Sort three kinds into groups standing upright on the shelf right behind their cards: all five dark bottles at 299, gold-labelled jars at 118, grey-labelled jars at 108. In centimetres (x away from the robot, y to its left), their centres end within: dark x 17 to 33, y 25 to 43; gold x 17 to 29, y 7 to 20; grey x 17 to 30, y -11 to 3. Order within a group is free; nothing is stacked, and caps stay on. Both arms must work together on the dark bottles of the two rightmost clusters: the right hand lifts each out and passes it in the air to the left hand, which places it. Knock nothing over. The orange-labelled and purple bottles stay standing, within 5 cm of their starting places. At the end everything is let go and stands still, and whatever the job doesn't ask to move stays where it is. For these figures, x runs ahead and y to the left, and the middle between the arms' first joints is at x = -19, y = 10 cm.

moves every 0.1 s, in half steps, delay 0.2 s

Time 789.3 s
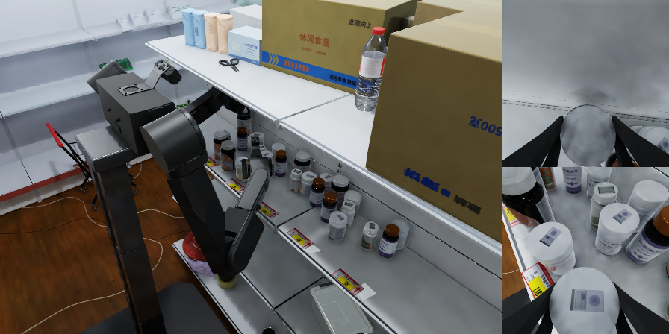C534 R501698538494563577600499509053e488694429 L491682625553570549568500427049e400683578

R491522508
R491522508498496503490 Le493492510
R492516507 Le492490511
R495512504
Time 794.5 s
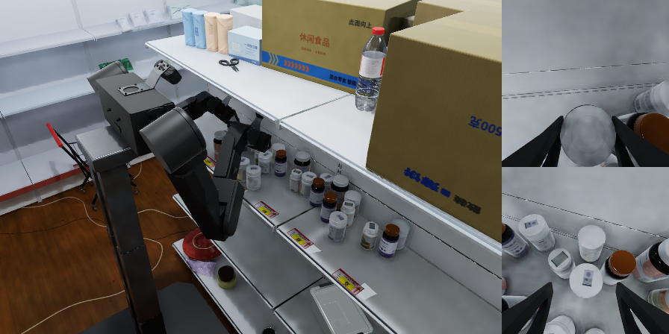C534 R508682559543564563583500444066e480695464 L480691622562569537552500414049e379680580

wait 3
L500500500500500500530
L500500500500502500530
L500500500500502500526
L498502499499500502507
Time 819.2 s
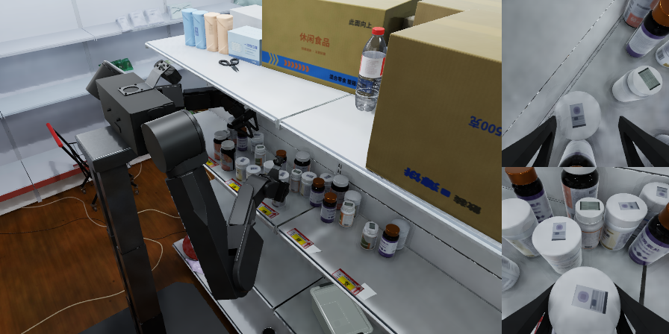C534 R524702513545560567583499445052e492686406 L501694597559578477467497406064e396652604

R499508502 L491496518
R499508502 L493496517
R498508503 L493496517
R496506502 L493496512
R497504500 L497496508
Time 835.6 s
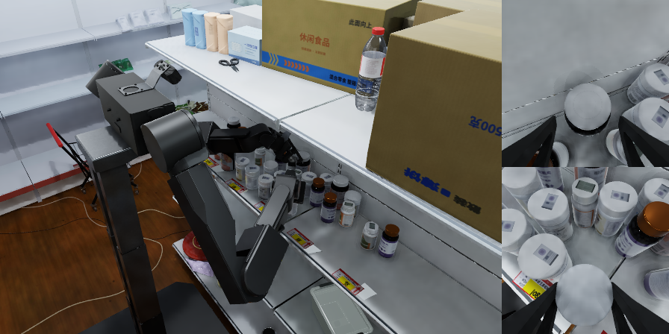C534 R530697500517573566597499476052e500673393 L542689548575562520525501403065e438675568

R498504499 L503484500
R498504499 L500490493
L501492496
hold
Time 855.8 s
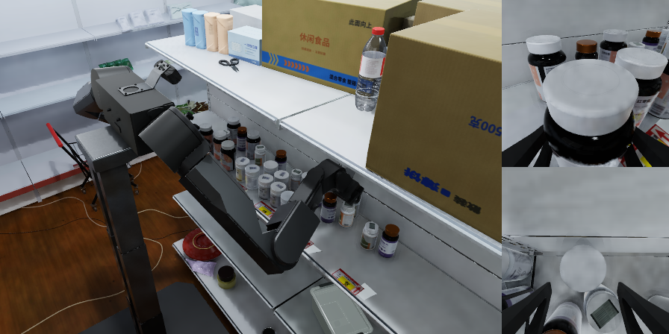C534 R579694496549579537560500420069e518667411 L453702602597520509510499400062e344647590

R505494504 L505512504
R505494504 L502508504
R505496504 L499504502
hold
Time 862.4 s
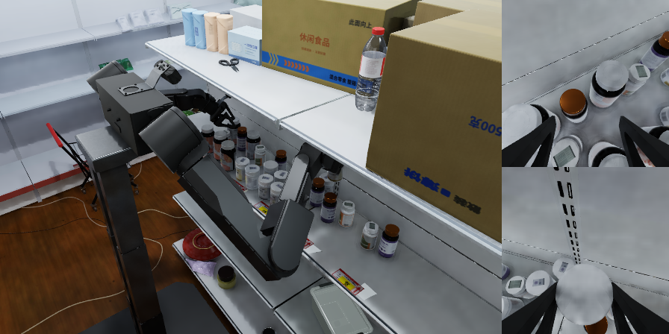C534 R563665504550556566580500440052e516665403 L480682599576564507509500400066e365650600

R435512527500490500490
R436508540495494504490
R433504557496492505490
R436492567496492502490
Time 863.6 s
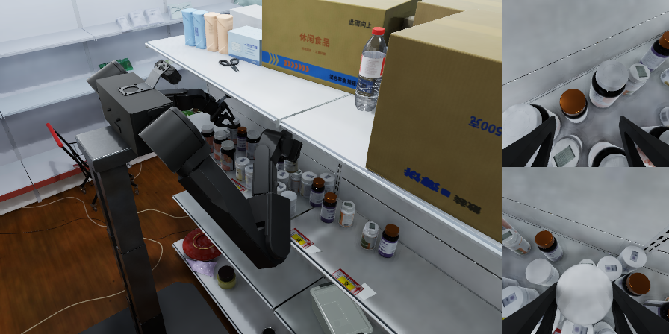C534 R531670524539566565586500449052e514676425 L480682599576564507509500400066e365650600

R451502566496492502490e522484571
R455500564496492499490
R451504566497490500490
R449506566497488500490
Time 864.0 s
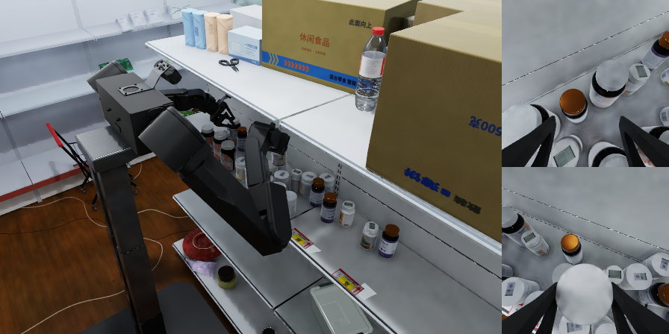C534 R521670535534568565588501453052e516676438 L480682599576564507509500400066e365650600

R457502565497490498490e508486570
R456502567497492498490e509480572
R456500567497490498490
R451502566496490499490
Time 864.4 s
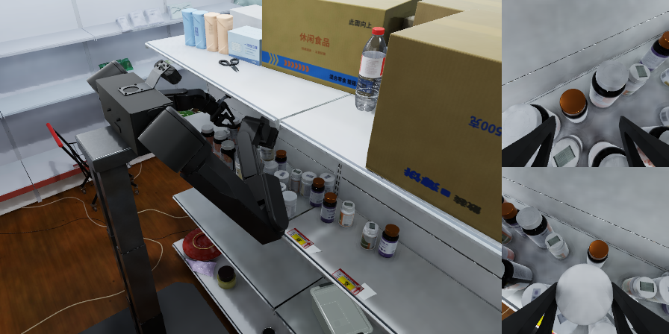C534 R511672546529570566591501459052e515677450 L480682599576564507509500400066e365650600

R453504564494492501490
R454502566496494499490
R457506562494494498490e498472573
R456512560491494498490e502466571
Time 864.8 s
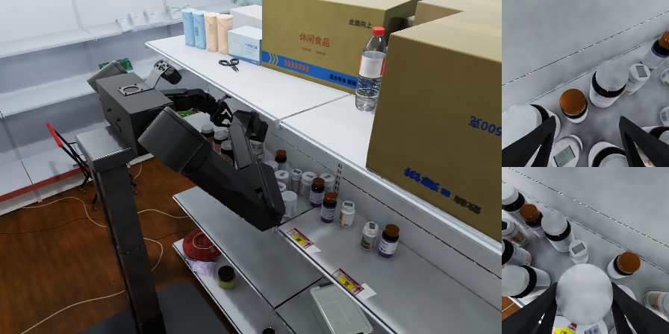C534 R502673557524571566593502464052e513675462 L480682599576564507509500400066e365650600

R468524546488496499490
R474536535489500502490
R488560516489502502490
R500572507489504502490e497502500
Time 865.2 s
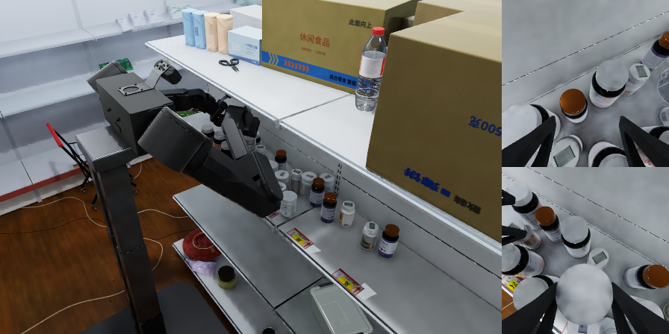C534 R495676566522575563594501466052e512672473 L480682599576564507509500400066e365650600

R498558499490502503490e506494499
R506548495492502497490
R516542495497506498490
R514546495497508498490
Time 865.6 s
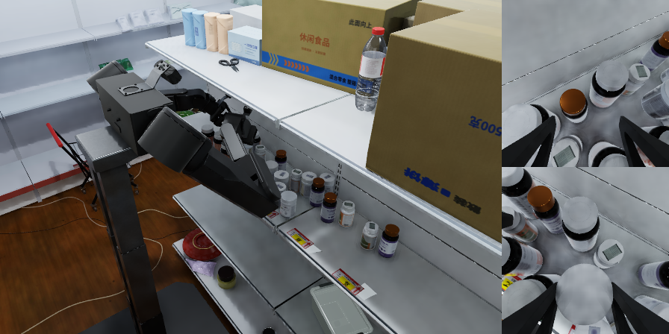C534 R493686568521578559594502465052e511673474 L480682599576564507509500400066e365650600

R505538494496504499490
R505532494497504498490e504498498
R510524497500506497490e507494500
R505528496495504496490
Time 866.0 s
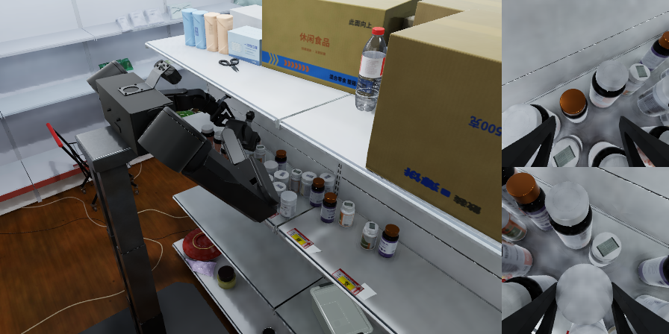C534 R495692567523578558592502461052e510675471 L480682599576564507509500400066e365650600

R507520500
R504518501
R503518500498504499490
R502522497498506499490
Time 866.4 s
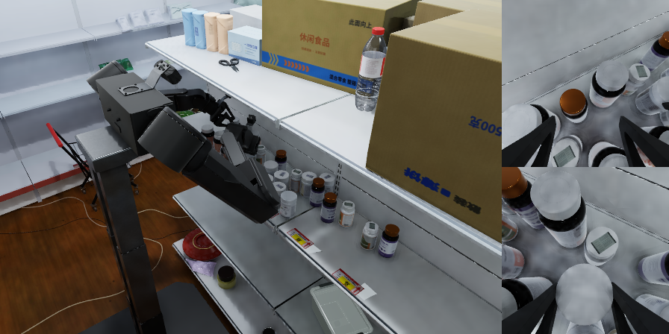C534 R496695566525578557591501459052e510675471 L480682599576564507509500400066e365650600

R501526498496506499490
R500516500e500496507
R500508503
R498504503
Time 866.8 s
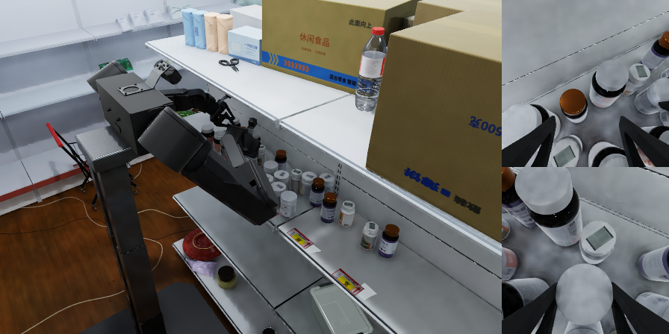C534 R497698565527579556589502455052e509676470 L480682599576564507509500400066e365650600

R496502505
R496504505
R496502505
R502504501
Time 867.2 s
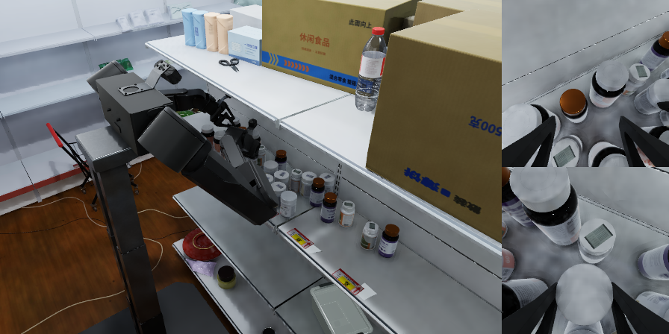C534 R497699565527579556589501455052e509676470 L480682599576564507509500400066e365650600

R502504501
R502504501
R503504500
R501504498
R501504498
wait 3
R500502500500500500514
R500500500500500500514
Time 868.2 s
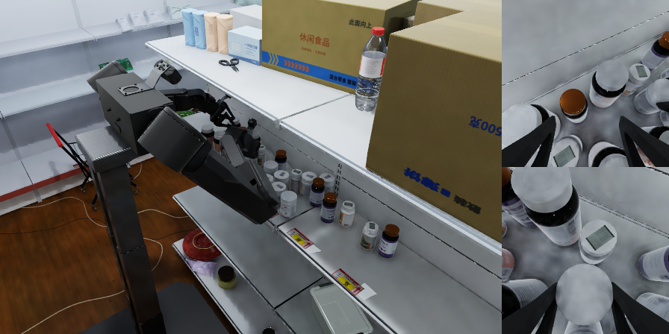C534 R497699566528579555589500455052e510675471 L480682599576564507509500400066e365650600

R500500500500500500513
R497492500
R496492502
R496492502
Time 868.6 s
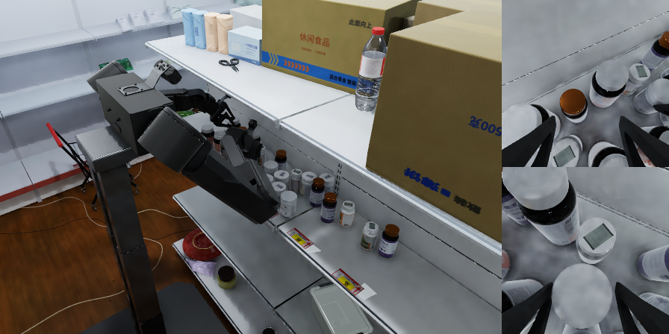C534 R498700566528579554589499455064e510675471 L480682599576564507509500400066e365650600

R497492500
R499474502
R499456502
R502440497
R507430490506502495500
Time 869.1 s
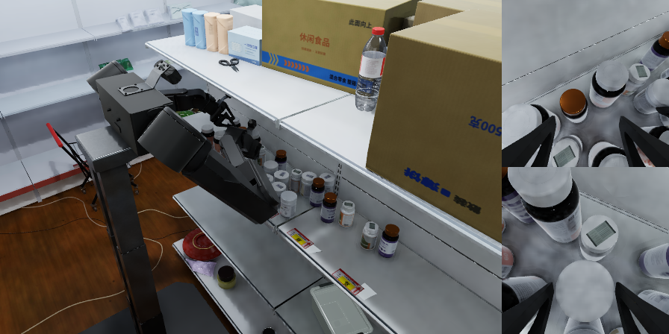C534 R496699565526580553589500455064e510675471 L480682599576564507509500400066e365650600

R513442472508502496500 L513496485499504502500
R524456458508504496500e541470471 L527492470499506502500
R543472445505506496500e547470453 L547484453498510499500
R545476446503502492500 L554482440500514500500
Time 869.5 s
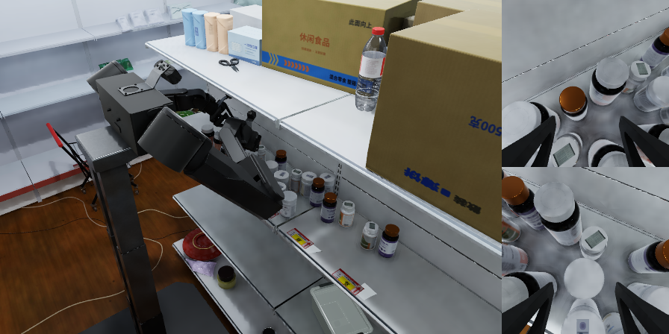C534 R497688561528579555588502453064e514671471 L480682598575566507509500400066e367651600

R546484444504506495500 L555482436499516502500
R546490444504506498500 L555482436499516502500
R549490444506508499500 L556488437500516500500
R547498440504508498500e525482432 L555494436500516500500
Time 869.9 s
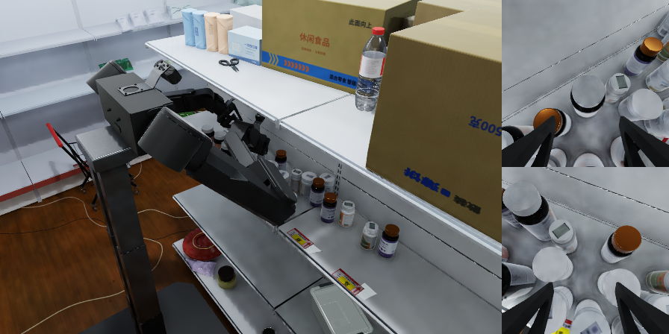C534 R506685551532576556587500450064e521667460 L489680589574568501502499400066e377655600

R543500442503506500500e524480431 L553502442500514503500
R545496442502504497500 L552506446500512503500
R549492444505506496500 L554510448499512504500e568526485
R548496441504508498500 L552512446501514506500e567524483
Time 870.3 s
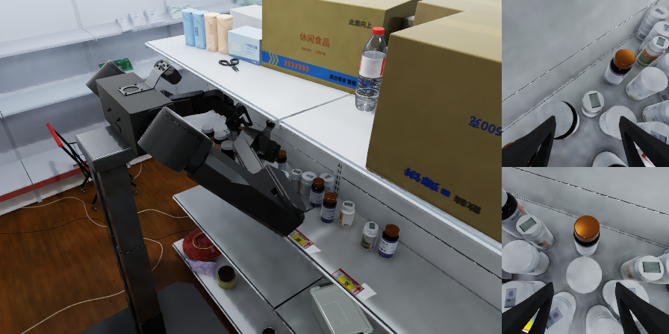C534 R515684540536575556584500446064e525665447 L499679578573568494493499400066e389659599

R545504439501506498500 L555510446500512503500
R547500443503506500500 L555510449500512503500
R550498442503508500500 L554512448501512506500
R551498441502508497500 L554512448501512506500
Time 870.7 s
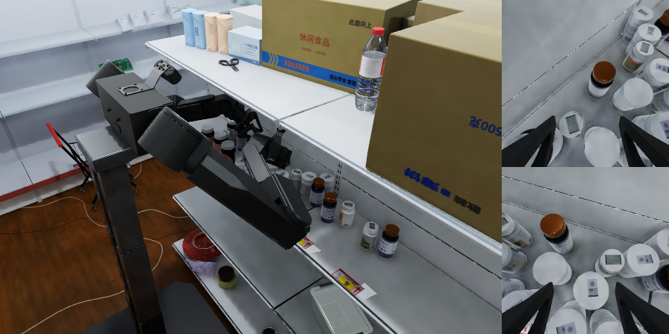C534 R525683530539572557583500444064e527662433 L508680568570570488484499401066e401663596

R548498441502508497500 L552510446502514504500
R549500440502508497500 L551512448502512504500
R548500441504506498500 L552514449501512506500
R549500440501508498500 L554514448501514506500
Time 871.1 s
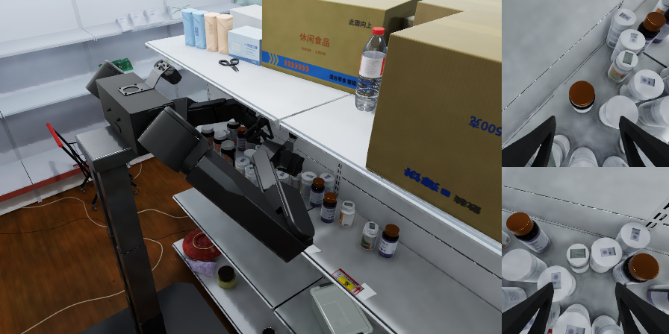C534 R534683519543570557580500440064e526659420 L517682558567572483476499403066e413664593

R552498439501508498500 L552514449502512504500
R551496444502506497500e479484437 L552514449502512504500e564502467
R556500437501510496500e476484438 L551518448504512505500
R556506437501510498500 L552518449501510506500
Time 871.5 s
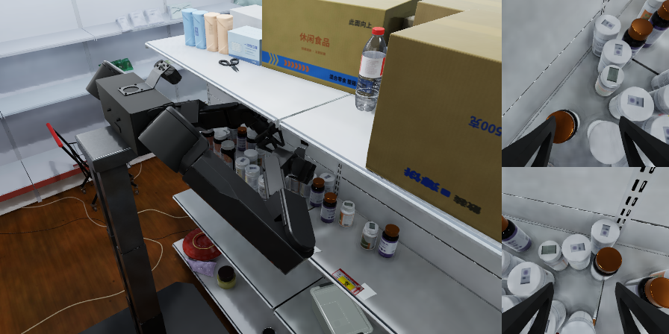C534 R543682509545568558579501438064e524654407 L526684548563574477467499406066e425664589

R559506437500510497500 L551520451504512505500
R561504438501510496500 L548522456504510505500
R538506458500508497500 L533516469502506504500
R533508462498508499500 L528514476502506504500
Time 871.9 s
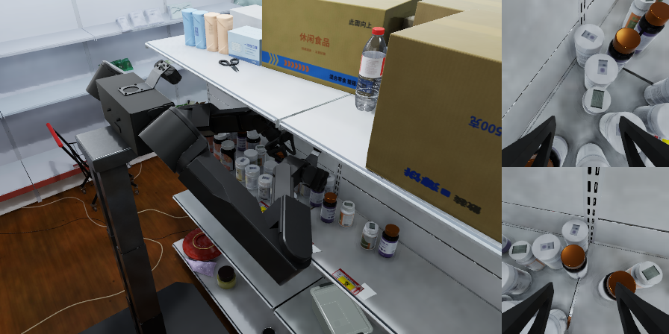C534 R552681499548565558576501435064e521650396 L535688538559576473460499408066e436664583

R531504468 L527516480503506502500
R536506462498506499500 L529514474503506502500
R536504462497508498500 L523512475503506502500
R519506477 L515506486
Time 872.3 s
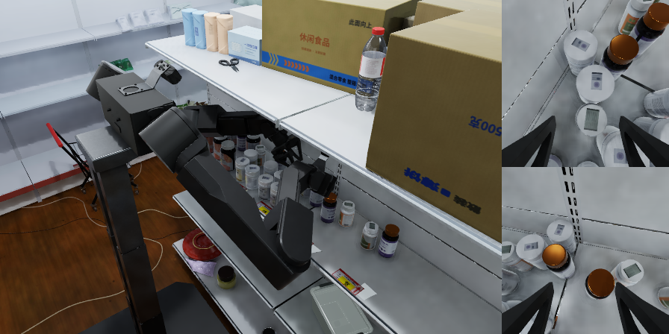C534 R557681493550564558575501434064e519647391 L540690533557577471456498410066e442662579

R516506482 L514506491
R516506482 L513506489502504501500
R519504477500506500500 L513508485
R519504477e489500487 L515504486
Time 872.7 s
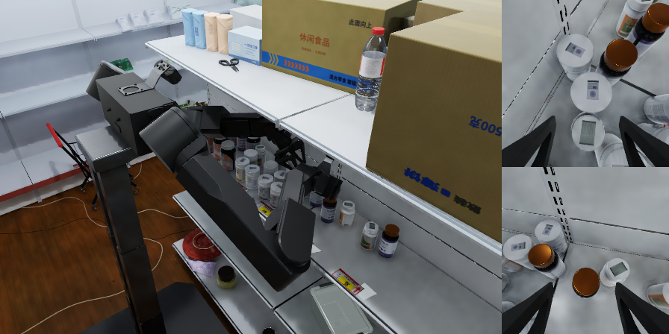C534 R560681490551564557574501433064e518645389 L543692531555578470454499411066e445662577

R517506480 L515506486502504501500
R518506479 L513506485
R515506483 L512502491
R511506486 L506500492
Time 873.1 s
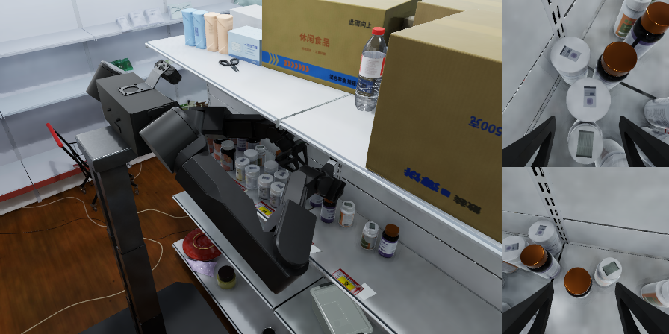C534 R562681488552564557573501432064e517644387 L545694529554578469453498412066e447661576

R507506490 L505500494
R506504492 L505498494
R506504492 L503498492
R506504492 L503498492
R506504492 L505498494
R504502495
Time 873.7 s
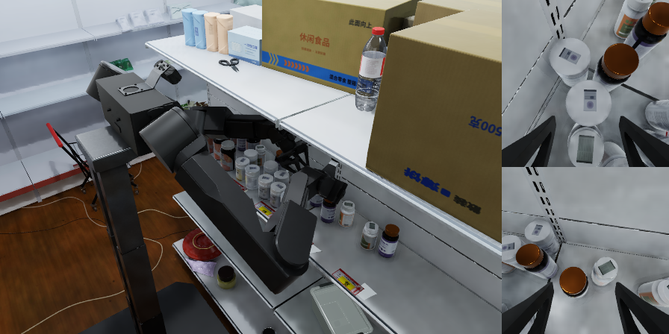C534 R563681487552564557573501432064e517644386 L545694528554579470453498412066e448661575

hold
hold
hold
L508508496
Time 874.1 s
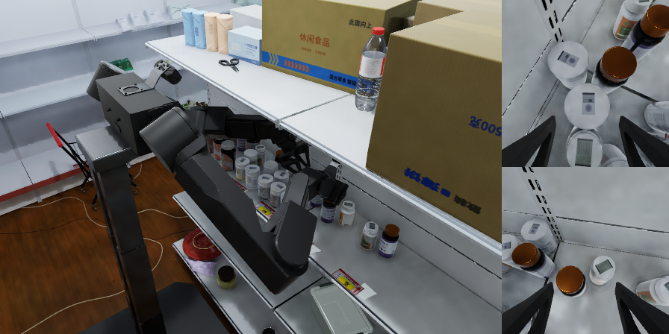C534 R564681486553564556573500431064e517644386 L546694528554578469452499412066e449660575

L517514490
L521522488
L520524490
L512522497
L506520502
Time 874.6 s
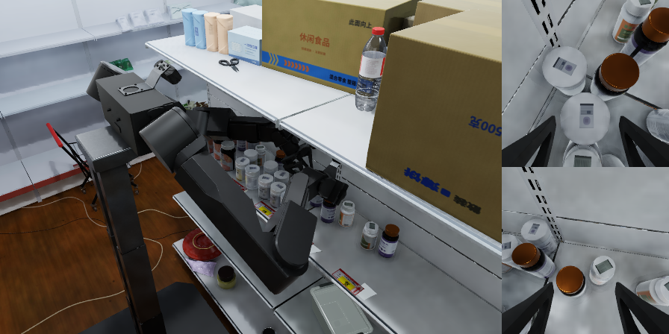C534 R564681486553564556573500431064e517644386 L549696525554578469452498412066e451660572

L503512502
L500506500
hold
hold
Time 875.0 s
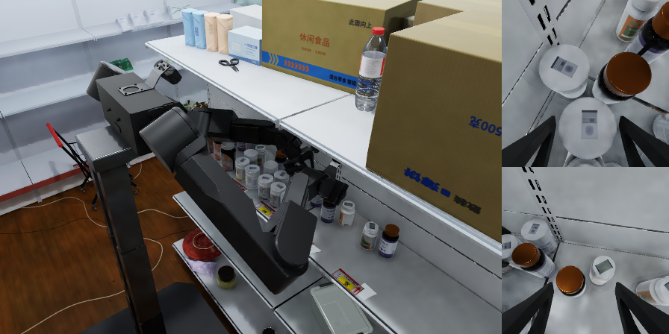C534 R564681486553564556573500431064e517644386 L550699525554578469452498412066e452660571

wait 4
L498500499500502500460
L500498500500502500460
L500500500500500500460
L502500501500500500460
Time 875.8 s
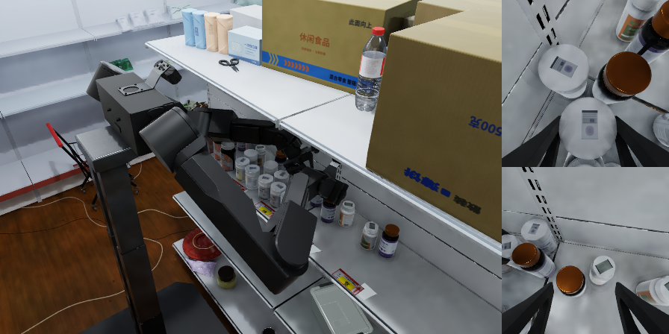C534 R564681486553564556573500431064e517644386 L550699525554578469452499412052e452660571

L500500500500500500460
L500486500
L500470500
L502456501
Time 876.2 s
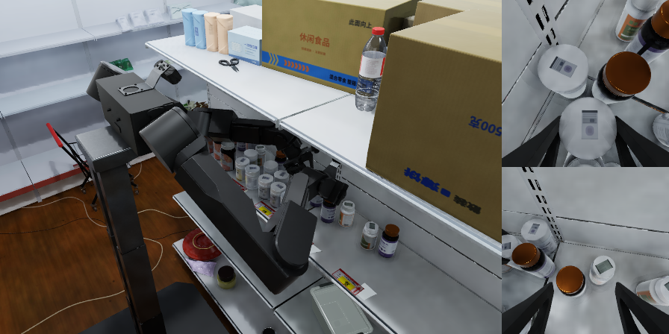C534 R564681486553564556573500431064e517644386 L550699525554579469452499412052e452660571

L503446500
L506440502499492494490
L505442504499486494490
L503444500499488494490
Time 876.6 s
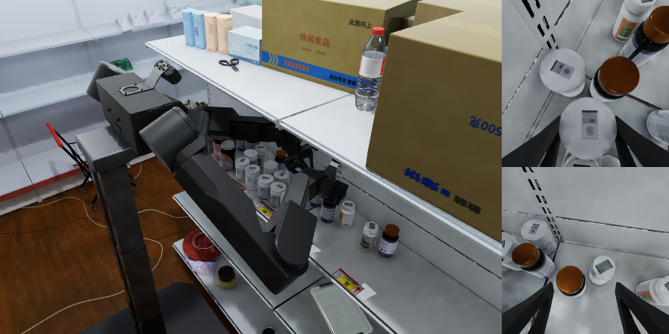C534 R564681486553564556573500431064e517644386 L549695525552580471453499412052e453659571

L503444500499490494490
L501442498498492493490
L501436498496494492490
L502432501497496490490
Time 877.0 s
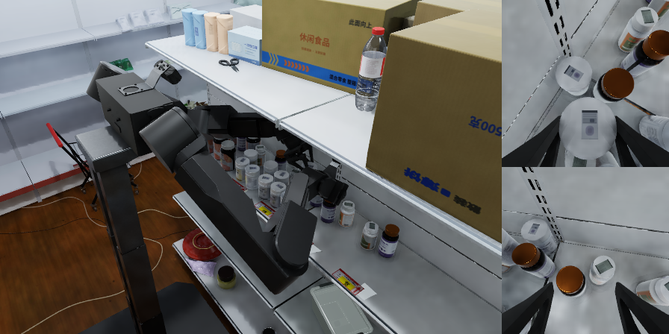C534 R564681486553564556573500431064e517644386 L549688526555580476461499408052e453658572

L502430504497496490490
L495430506497498490490
L490432507497500490490
L491452508499500492490e495482521
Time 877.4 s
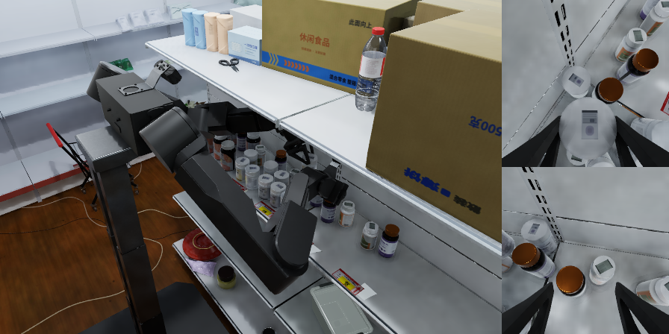C534 R564681486553564556573500431064e517644386 L549678525558578477464499407052e453657572

L495474514e494484518
L497490520
L498498513
L497496510
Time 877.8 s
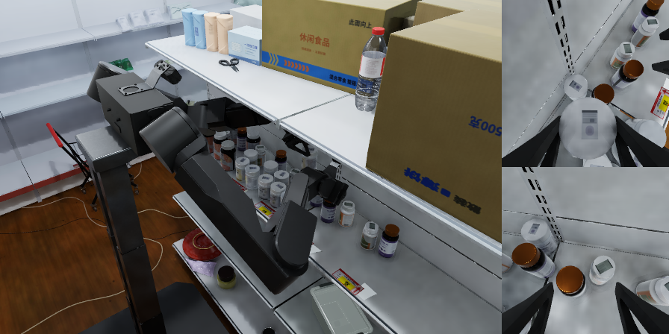C534 R564681486553564556573500431064e517644386 L548671525561576476464499407052e453655574

L497496510
L497496510
L500496507
L500496503
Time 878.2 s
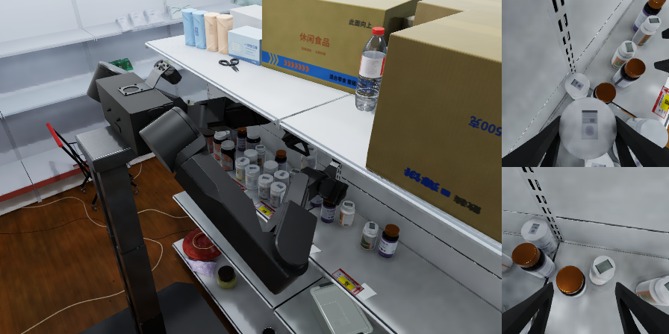C534 R564681486553564556573500431064e517644386 L548671526561576476464499407052e453655575

hold
hold
hold
hold
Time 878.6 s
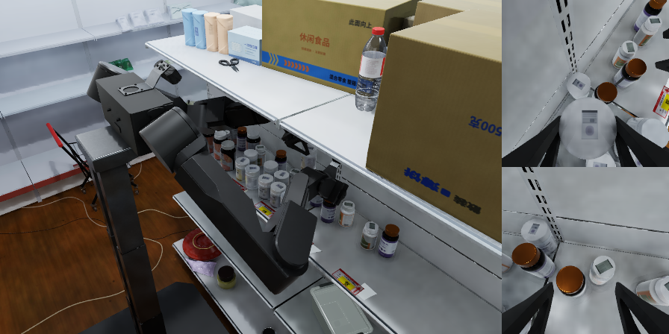C534 R564681486553564556573500431064e517644386 L548670526561576477464500407052e452655576

L483500513
L467498525500504500490
L447500538500506500490
L441502546498504499490
L438500541497504498490
L439500539498506499490
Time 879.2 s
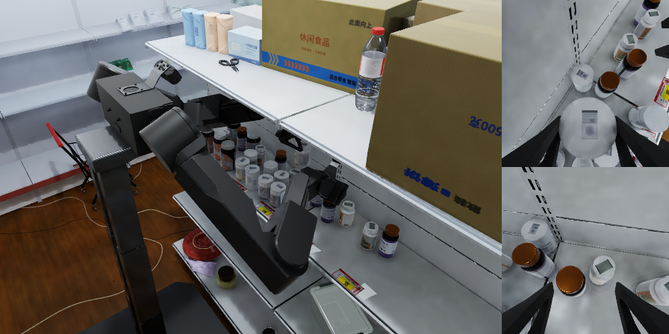C534 R564681486553564556573500431064e517644386 L541669532561575475462500408052e446655581

L440498538498506499490
L439498542498504499490
L438504541500506500490e435494541
L439506542e433488540
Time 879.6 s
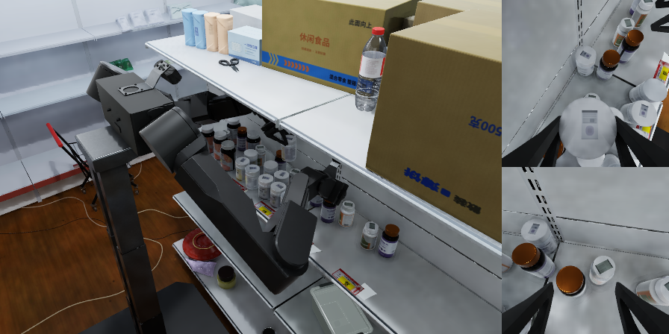C534 R564681486553564556573500431064e517644386 L530668540561575472458500409052e434656589

R499502519 L441508546502504504490
R498502536497500500500 L442512542502508507490
R496502559498498503500 L454522546504506508490
R497496575500498503500 L460530550504504508490
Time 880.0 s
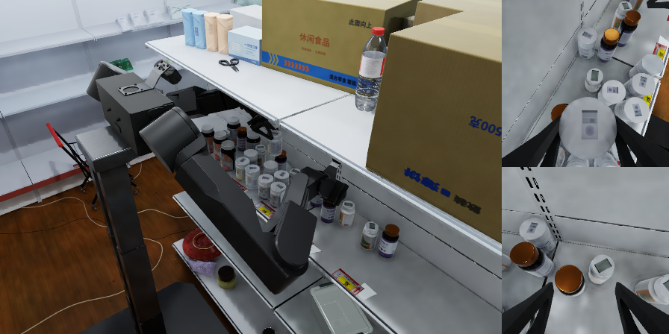C534 R564682486553565554572500431064e518645388 L518669549558575470454500411052e422654597

R500498574499498502500 L481548543501502506490
R498502573498498503500 L497562538499500504490
R499502572496498502500 L502582524500496507490
R499502572496498502500 L501590518500494507490
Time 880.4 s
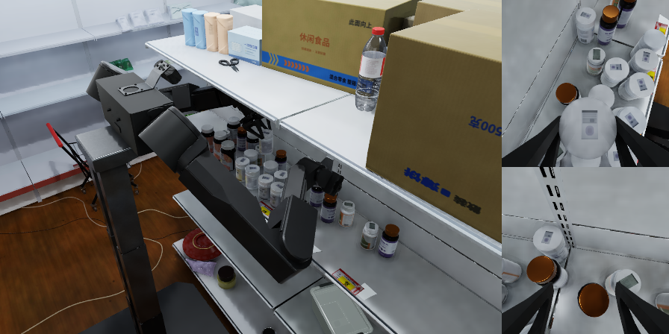C534 R562683499550568553573500431064e522651399 L512673555555577468448501414052e414652600

R501506570496498502500 L494594505498500509490
R503510564496498502500 L495586506500502507490
R504506542e507516545 L498560506
R506510532497498500500e503514532 L498548503499500504490
